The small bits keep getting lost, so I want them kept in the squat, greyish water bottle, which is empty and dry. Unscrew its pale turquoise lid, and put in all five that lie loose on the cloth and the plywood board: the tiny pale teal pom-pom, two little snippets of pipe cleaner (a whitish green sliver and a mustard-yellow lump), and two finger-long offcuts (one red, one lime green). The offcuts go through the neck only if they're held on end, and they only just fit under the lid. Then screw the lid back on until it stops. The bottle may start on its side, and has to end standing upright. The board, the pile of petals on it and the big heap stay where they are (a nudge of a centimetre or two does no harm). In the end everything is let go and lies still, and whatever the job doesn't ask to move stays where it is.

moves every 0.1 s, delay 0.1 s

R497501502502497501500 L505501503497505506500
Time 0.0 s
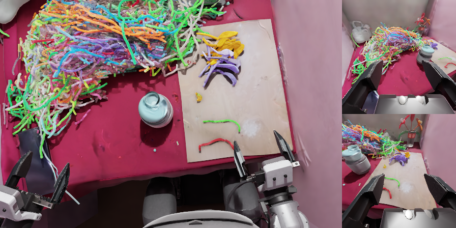C581 R533651259475529592596499526080e554619175 L430633250527528592596496473080e451639185

R493501504505494502500 L511502506494510512500
R492502506507492503500 L515502509492514517500
R492503505507492503500 L517503509492514518500e481482490
R489504507509489504500 L516503509492514518500e479479490
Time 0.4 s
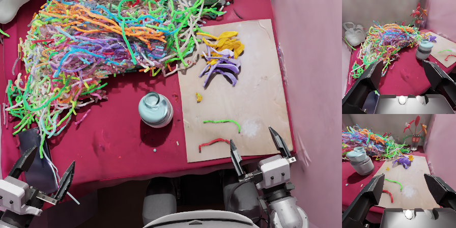C581 R530651261467523592594499534080e555622177 L433633252532538587592506462080e447636185

R486505509511486506500 L518503509492515517500
R487504509510487506500 L517501510493515517500
R491505506507490504500 L515502509492514517500
R493504504506492504500 L514503508492513517500
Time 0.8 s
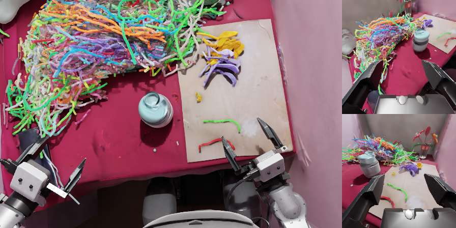C581 R525652264452509587588499548080e557628183 L439634255538554575581521445080e440629184

R493504505506492504500 L513504508492512517500e476476508
R492503505505492504500 L513504508492512517500e476474511
R491503505504492504500 L513503508492513517500
R491503505504492504500 L513502509493513516500
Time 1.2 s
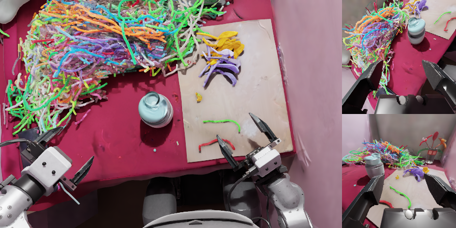C581 R521653266441500581581498559080e558632190 L445636257536571560562531428080e430620189

R491503506504491504500 L512502509493513516500
R490504506503491504500 L512503509494512516500
R489504506502492504500 L511503508494512516500
R489504505502492504500 L511503508494513516500
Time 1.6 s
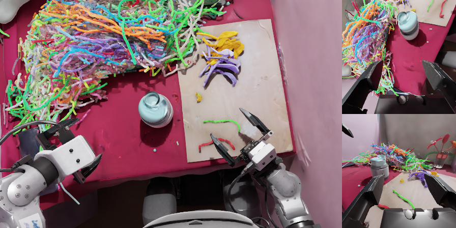C581 R517654268432494573574498568080e558636196 L450637260530583548540534415080e424610198

R488504506502492504500 L511503509494513515500
R489503506501492504500 L511503509495513514500
R490503505500493503500 L511504508495513514500
R491502504499494503500 L510503509496514514500
